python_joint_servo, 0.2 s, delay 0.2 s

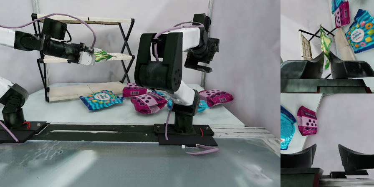R joints -30 27 35 -30 -4 -83, 205 -450 239, 84 -39 -37, 26 -30 92, 84. L joints -68 45 33 -5 -27 84, 211 83 251, 75 -61 -26, -18 19 -96, 19. Camera -605 -178 324, 96 4 -28, 4 -100 0
right.servo_j([-0.517, 0.480, 0.615, -0.528, -0.077, -1.442])
right.gripper.move(0.084)
left.servo_j([-1.192, 0.793, 0.573, -0.087, -0.475, 1.460])
left.gripper.move(0.019)

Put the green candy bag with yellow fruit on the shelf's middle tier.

left.servo_j([-0.838, 0.821, 0.737, -0.065, -0.524, 1.478])
left.gripper.move(0.000)
